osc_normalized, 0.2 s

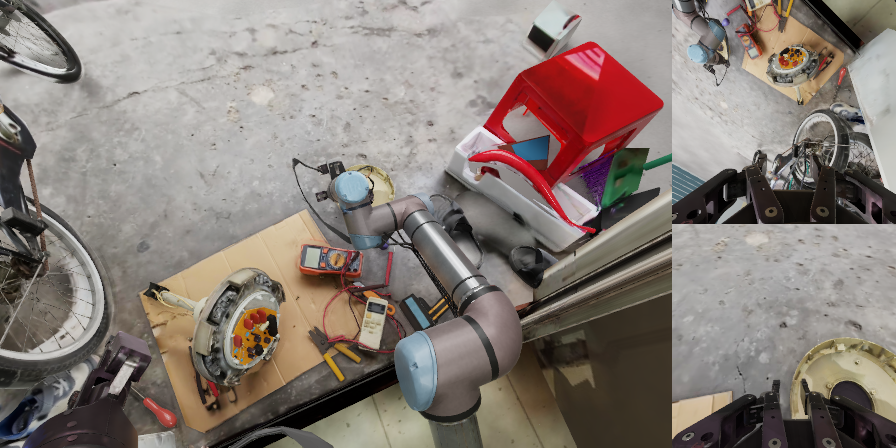R 892 -104 68, 47 3 -88, 6 -100 0, 27. L 393 270 719, 62 26 -74, -64 72 -27, 57. Camera 302 50 1138, 41 -11 -91, -26 -97 0

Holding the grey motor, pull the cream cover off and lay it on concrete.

[-0.018, 0.000, -0.027, -0.002, 0.003, -0.020, 0.35, 0.000, 0.000, 0.000, 0.000, 0.000, 0.000, -0.30]
